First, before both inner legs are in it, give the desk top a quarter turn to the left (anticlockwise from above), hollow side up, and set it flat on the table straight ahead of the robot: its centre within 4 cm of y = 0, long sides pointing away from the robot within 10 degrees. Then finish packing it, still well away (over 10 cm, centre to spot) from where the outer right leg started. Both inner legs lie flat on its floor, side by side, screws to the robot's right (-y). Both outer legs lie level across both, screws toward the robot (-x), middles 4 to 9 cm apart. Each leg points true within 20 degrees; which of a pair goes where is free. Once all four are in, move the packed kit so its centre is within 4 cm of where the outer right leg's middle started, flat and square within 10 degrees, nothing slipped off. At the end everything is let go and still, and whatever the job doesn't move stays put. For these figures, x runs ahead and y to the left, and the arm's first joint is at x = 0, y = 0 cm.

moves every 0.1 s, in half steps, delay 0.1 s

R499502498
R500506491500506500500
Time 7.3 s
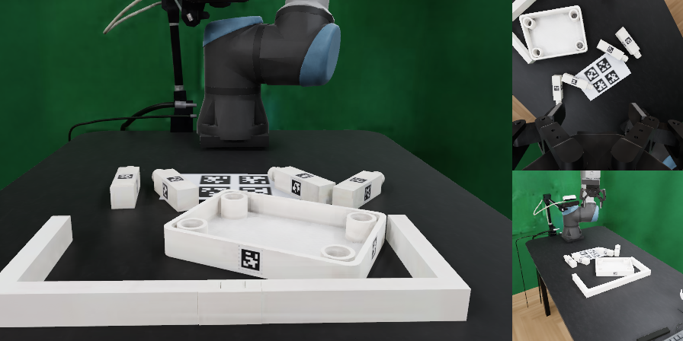C516 R497481429499600502417498556085

R500514482500512500500
R503524474500520500500
R504534467500526500500
R505542460500532500500
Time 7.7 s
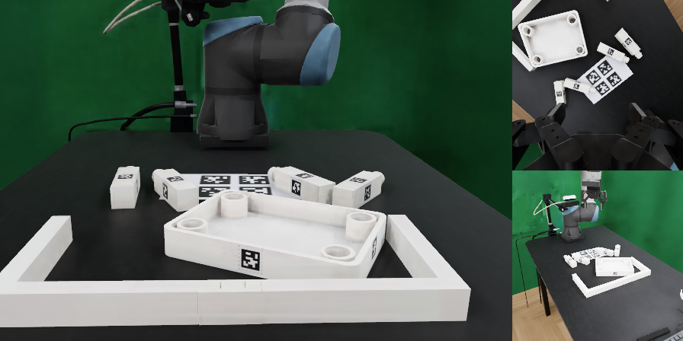C516 R497485424499600501424498565085

R507550454500536500500
R510558453500540500500
R514564451500544500500
R516570450499546498500
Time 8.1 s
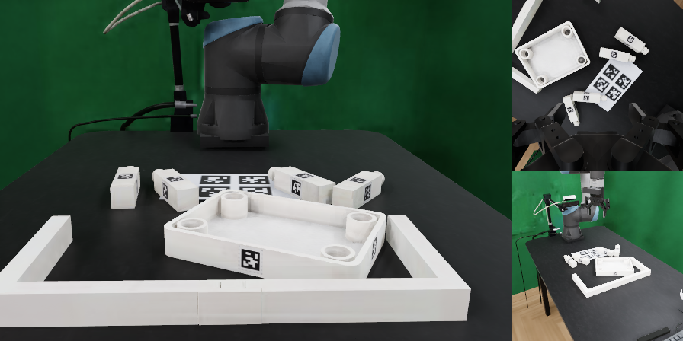C516 R498494415498600501443499582085

R518574449499548498500
R521580452501550497500
R525582455502552499500
R527584460502552499500
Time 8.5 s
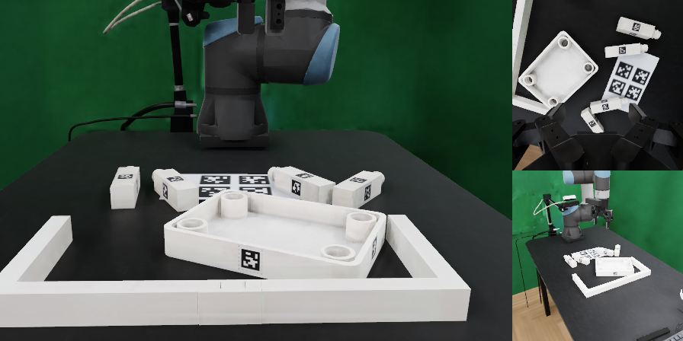C516 R501507405499600500471500596085

R527584464500552500500
R528584471500550500500
R530582474500548500500
R530580479502546499500
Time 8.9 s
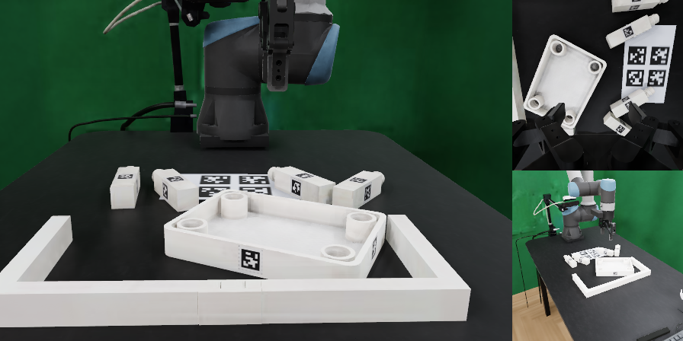C516 R506522399499600499504501600085

R528576484502542499500
R528570489502540499500
R525562492502534499500
R522554496502530499500
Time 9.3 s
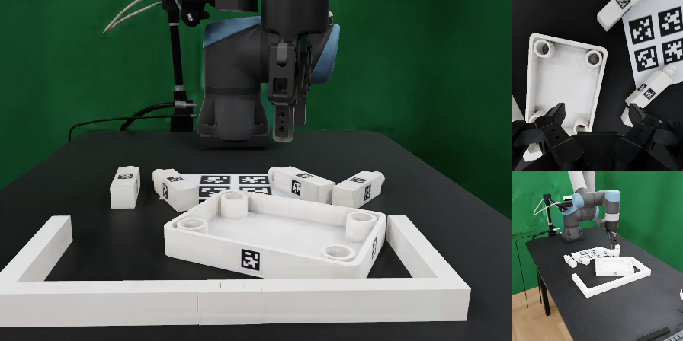C516 R511534395499600500530500596085

R518544500502524499500
R514534502500518500500
R510522502500510500500
R506512504
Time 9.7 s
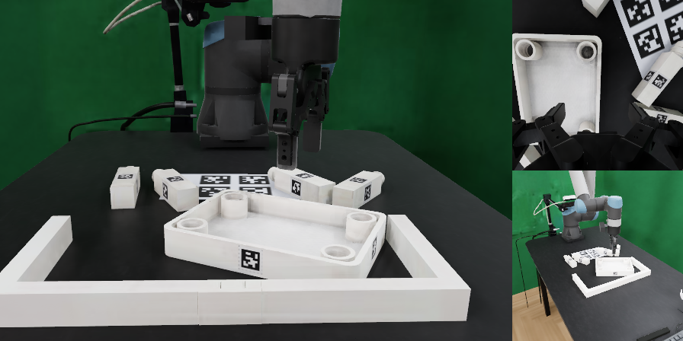C516 R513540394499600499541501591085

R503506505
R501504506
R501504506
R502504504
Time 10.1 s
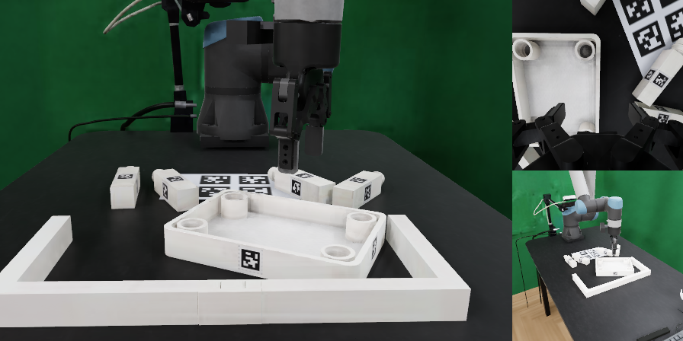C516 R513540395499600500541501591085

hold
hold
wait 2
R500512500500500500460
R500524500500500500460
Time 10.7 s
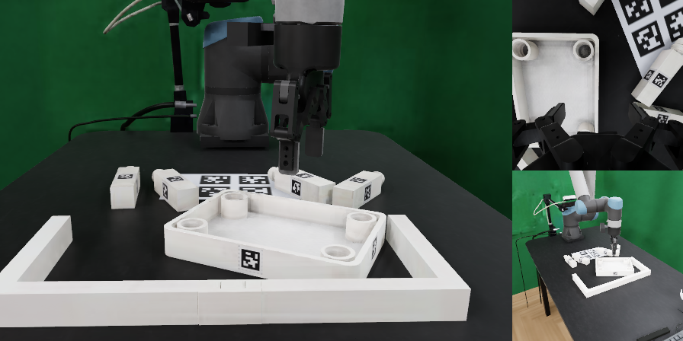C516 R514541395499600500541500591085

R500532500500500500460
R502532499500500500460
R502528499500500500475
R500528500500500500485
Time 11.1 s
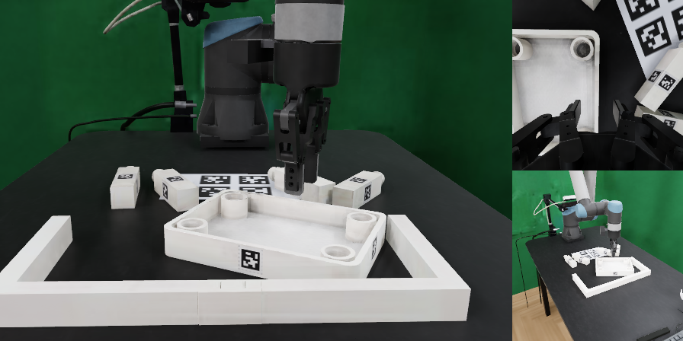C516 R514547395499600500541500591036

R500528500500500500494
R500530500
R500522500
R500516500
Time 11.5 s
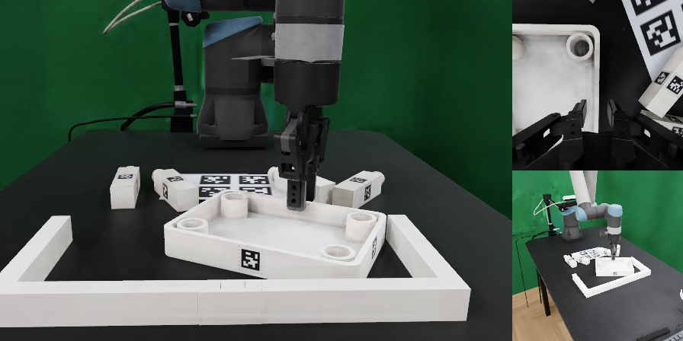C516 R514552395499600500541501591030

R500512500
R500508500502500499470
R500500500502500499470
R499496498500500500470
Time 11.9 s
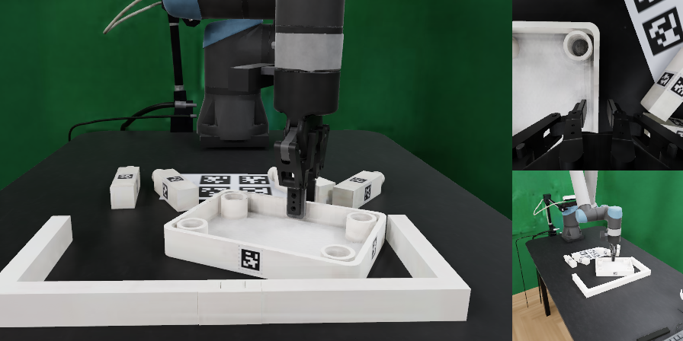C516 R514553395500600501541500591015

R499494498500500500485
R499484498500500500493
R499472498500500500493
R498464496497500499493
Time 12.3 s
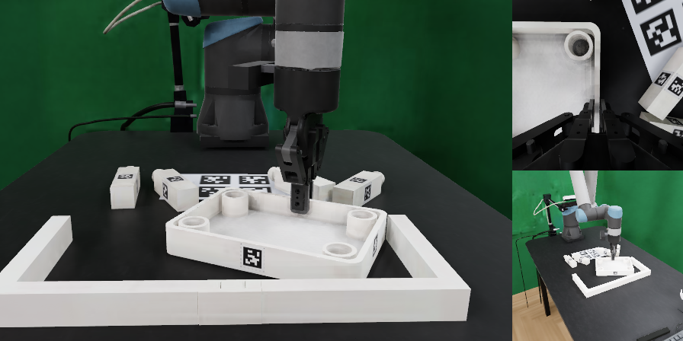C516 R514551395500600501541499591007

R497462495
R497462495
R497462495
R498472496
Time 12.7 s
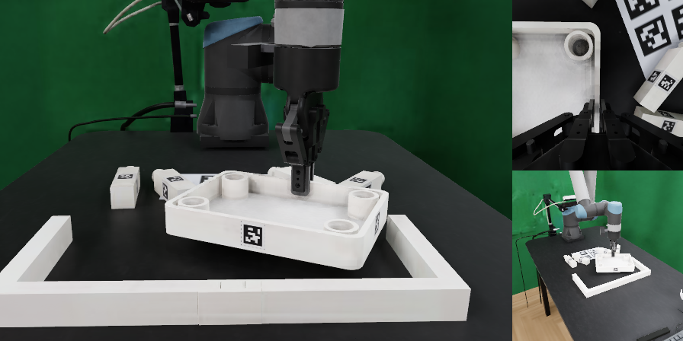C516 R514545395500600501541499591007

R498482496
R498492496
R497494495
R497494495
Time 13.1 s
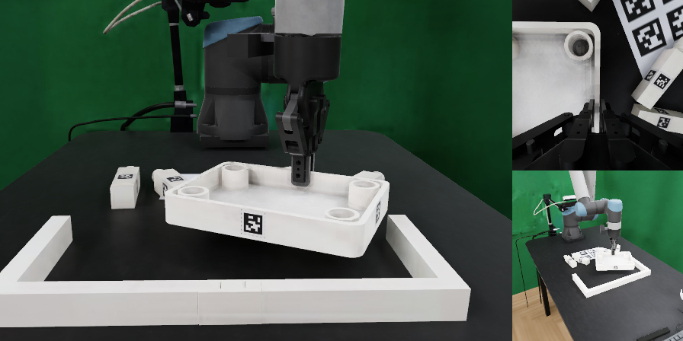C516 R514544395500600500541499591007

R497494495
R499496498
hold
hold
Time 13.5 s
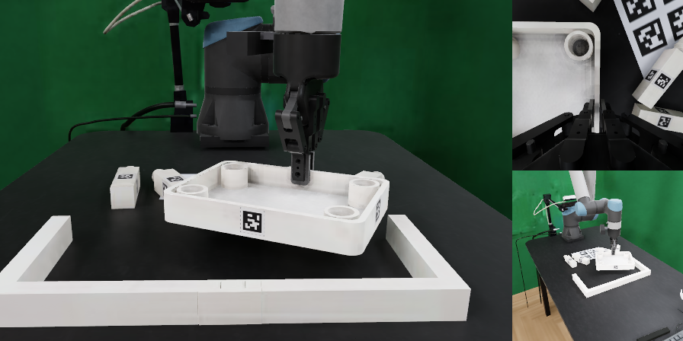C516 R514543395500600500541500591007

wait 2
R494500501500492500493
R487500504500482500493
R479500508500468500493
R474500510500462500493
R471502510500456500493
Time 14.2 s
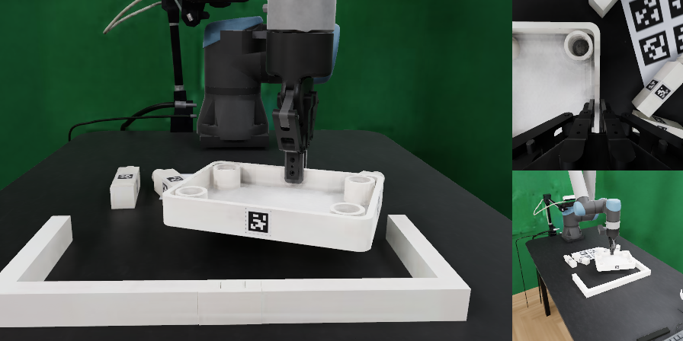C516 R511543396500600500525500597007

R470502508500456500493
R471502505500456500493
R470502503500458500493
R470502501500458500493
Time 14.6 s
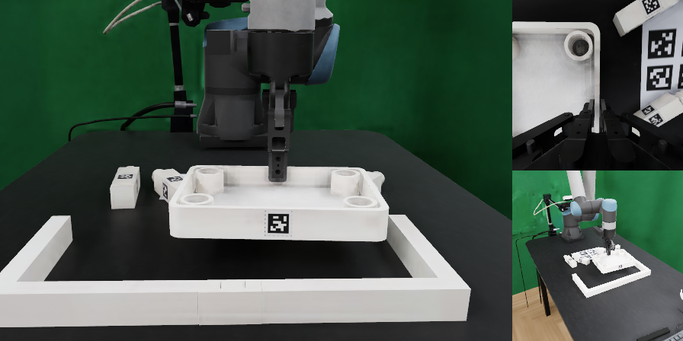C516 R505543396500600500497500600007

R471502501500458500493
R472502498500458500493
R472502498500456500493
R471502496500456500493
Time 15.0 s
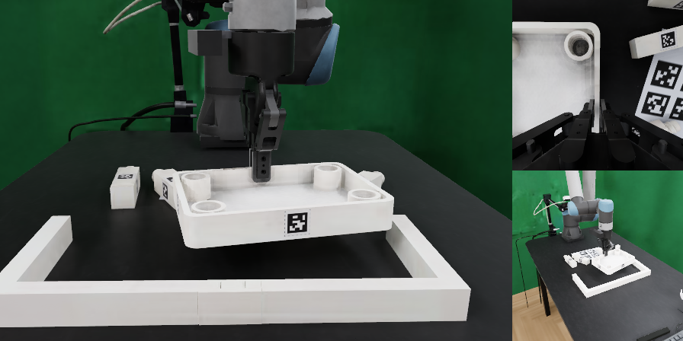C516 R500543396500600500470500596007

R472502493500456500493
R473502491500458500493
R474502488500458500493
R476504487500458500493
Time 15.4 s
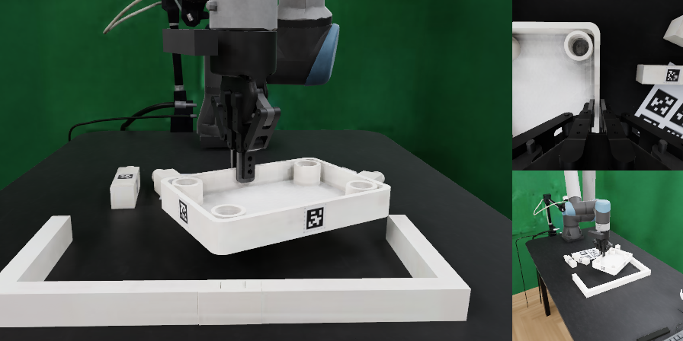C516 R495542394500600500445501584007

R478504486501458502493
R479504484501458502493
R478502482500456500493
R480504481502456499493
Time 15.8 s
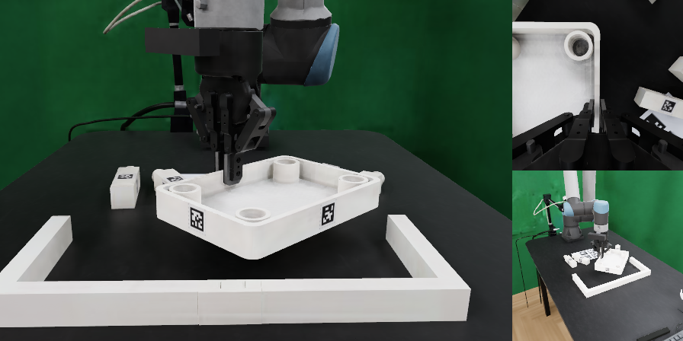C516 R491542391500600499425500566007

R482504482502456499493
R484504481502458499493
R483504479500458500493
R487504478500458500493
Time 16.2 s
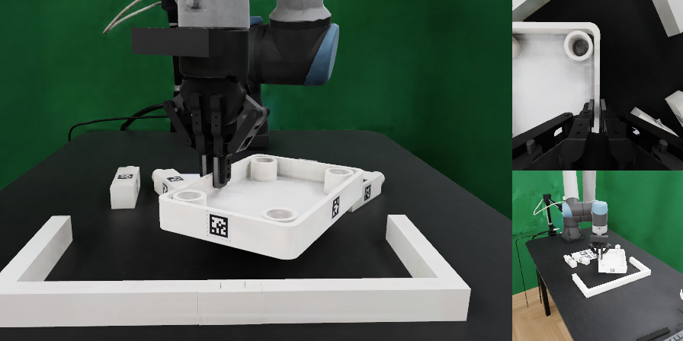C516 R487542387500600500409500543007

R489506477500458500493
R490504476502456499493
R490504476502456499493
R495504476502456499493
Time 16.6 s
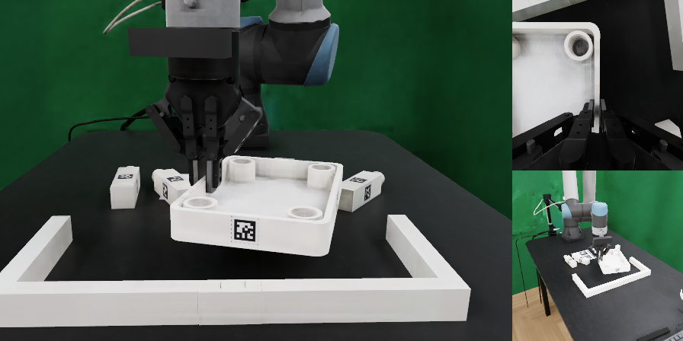C516 R485542383500600500401500516007

R498506477500458500493
R499506480500464500493
R501504484500470500493
R502516490502484499493
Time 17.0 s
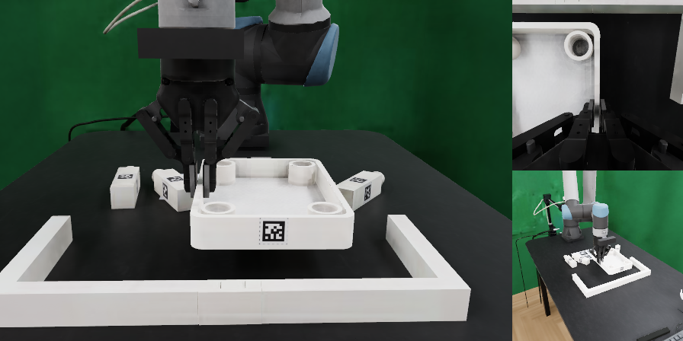C516 R485542379500600499400500492007

R503528496502492499493
R503538501
R503536501
R503534501
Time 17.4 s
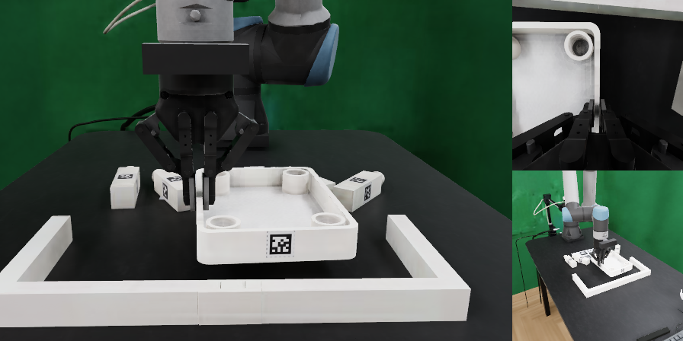C516 R484547378500600500401500489007

R504530503
R504526503
R504524503
R504516503500500500523
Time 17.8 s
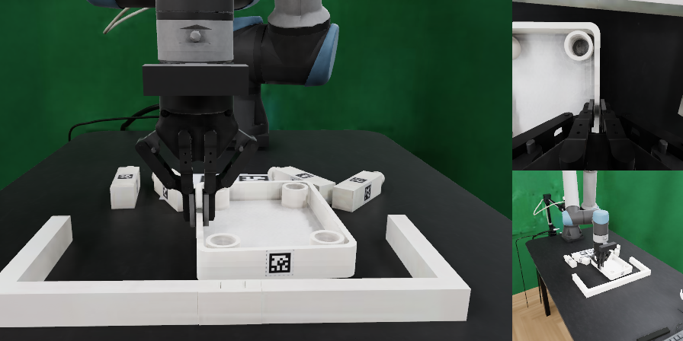C516 R484551378500600500401500489007

R504508505500500500523
R504494505502500499523
R504482503502500499514
R504474503502488499500
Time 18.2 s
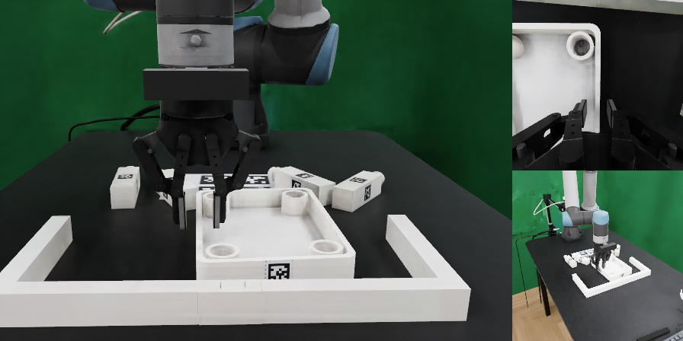C516 R485550378500600500401500489030

R503472501500476500500
R503472501500468500518
R503470501500468500518
R503482501500480500518
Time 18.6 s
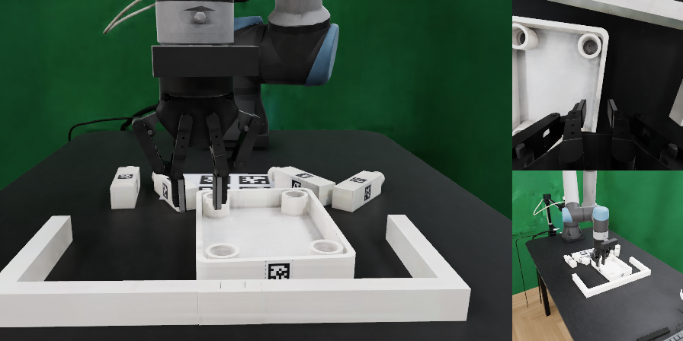C516 R485545378500600500404501473042

R503492501500490500506
hold
hold
hold
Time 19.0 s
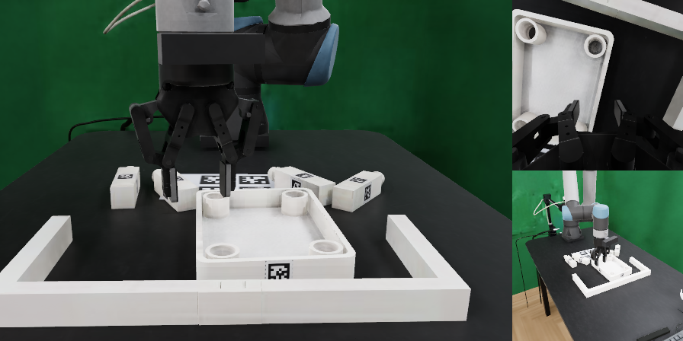C516 R485543378500600500405500469048

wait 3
R491502518
R467500560500492500500
R442500613500484500500
R434502652500478500500
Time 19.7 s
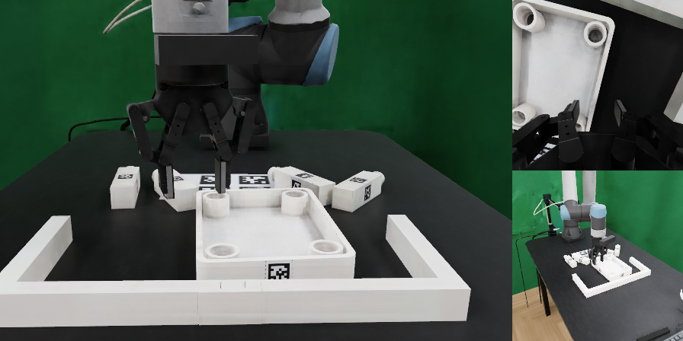C516 R480544388501600500407501464048

R445508665500478500500
R463512647498480501500
R480512601498486501500
R491506545498494501500
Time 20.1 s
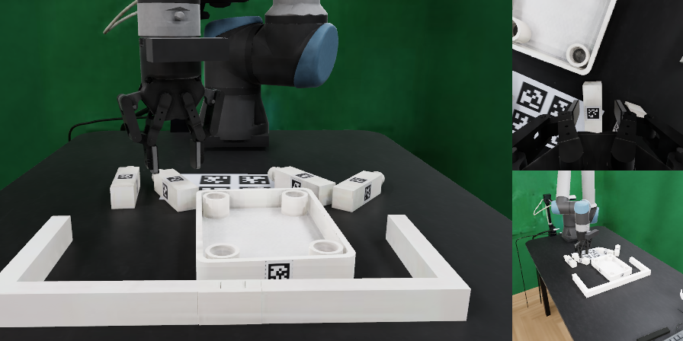C516 R473546415500600500412500453048

R496502511
hold
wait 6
R500512500
R500524500
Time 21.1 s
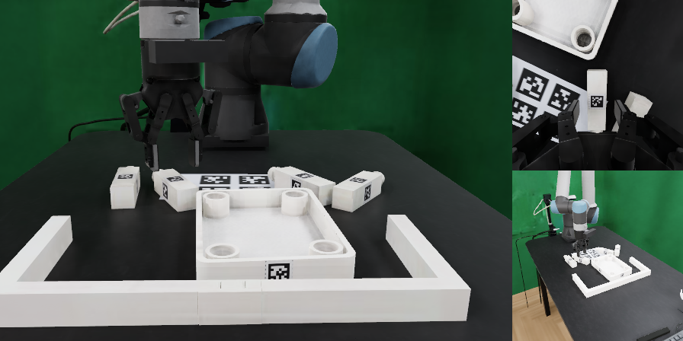C516 R472546416500600500412500452048

R500534500
R500532500
R500530500
R501524502
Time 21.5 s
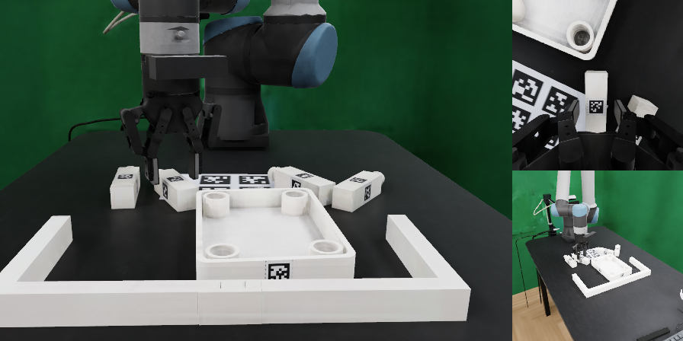C516 R472552416500600499412500452048

R501520502
R501508502502500499460
R501502502502500499460
R501496502502500499460
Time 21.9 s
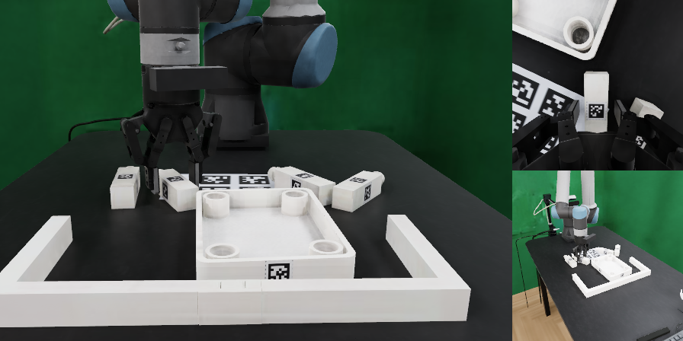C516 R472554416500600500412500452033

R500496500500500500466
R500482500500500500472
R499474498500500500472
R500464500500500500472
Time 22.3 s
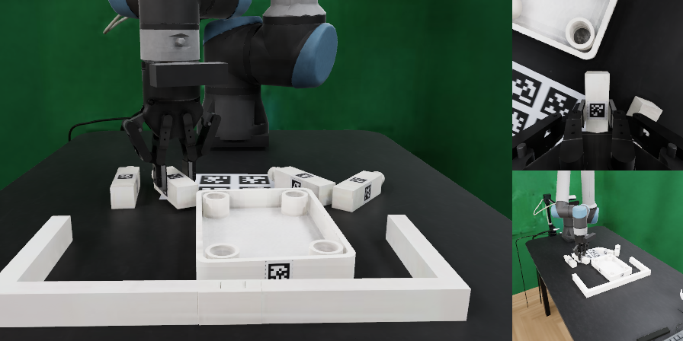C516 R472551417500600500412500452028

R499468498
R499478498
R499478498500484500490
R500474500500468500490
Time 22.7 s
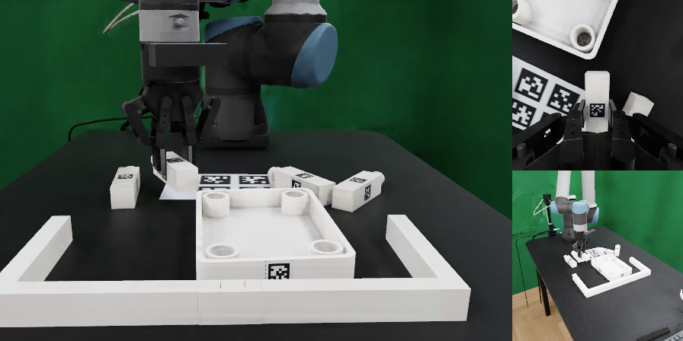C516 R472546417500600500413500451028

R499476498500470500490
R499488498500486500490
hold
hold
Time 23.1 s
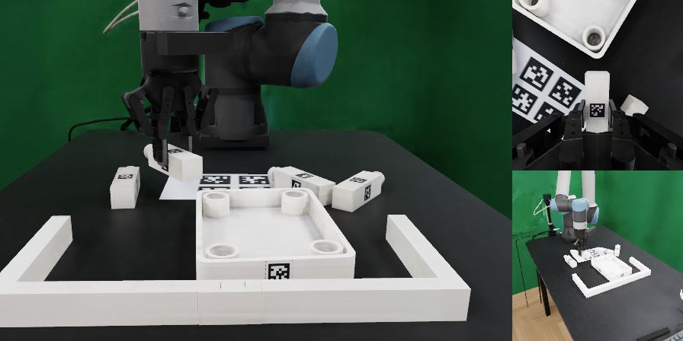C516 R472543417500600500420500440028

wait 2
R504498489500494500490
R515494462500476500490
R534492423500450500490
R559492389500428500490
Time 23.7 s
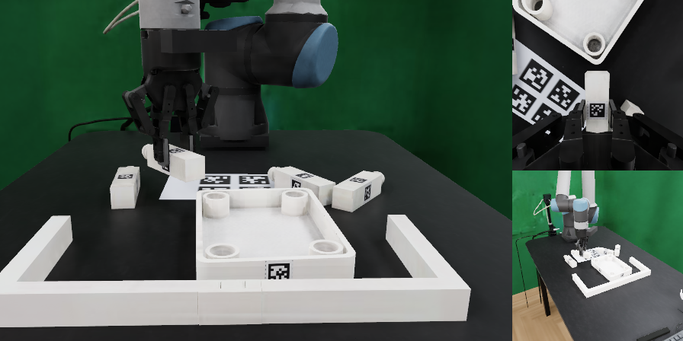C516 R474542410500600500429500429028

R585496369500414500490
R607500363503408501490
R621506370503408501490
R624512389502416499490
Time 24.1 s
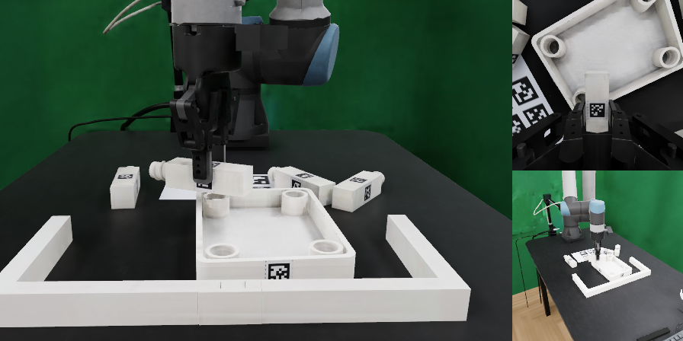C516 R492541386500600500478500402028

R608514416500432500490
R575512448500456500490
R534508479500480500490
R510506497
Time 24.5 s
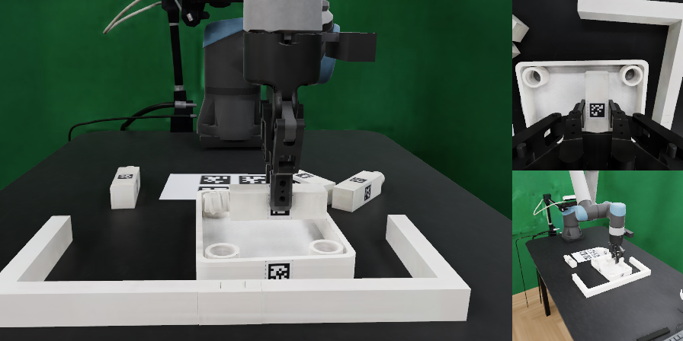C516 R507543374500600500510500401028

R503504501
R503502501
hold
R503502501
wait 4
R499508498
R497514495
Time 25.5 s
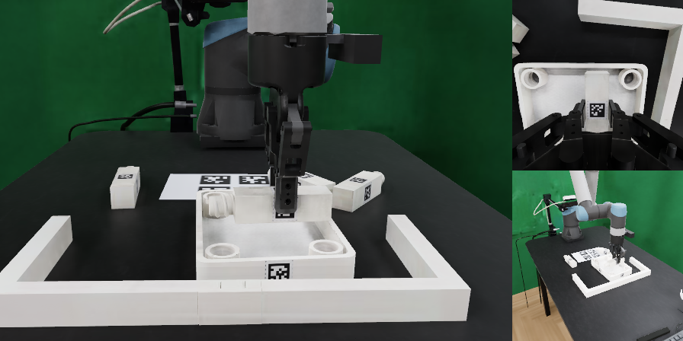C516 R507544374500600500511500401028

R497522495
R496526497
R497528499
R497528499
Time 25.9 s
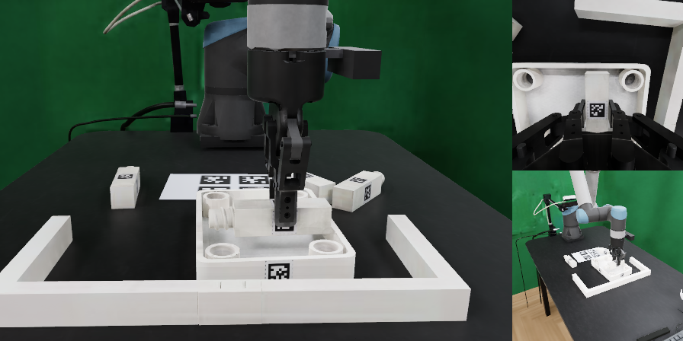C516 R507548373500600500511500401028

R497520499
R498516501
R498512501
R498508501500500500514
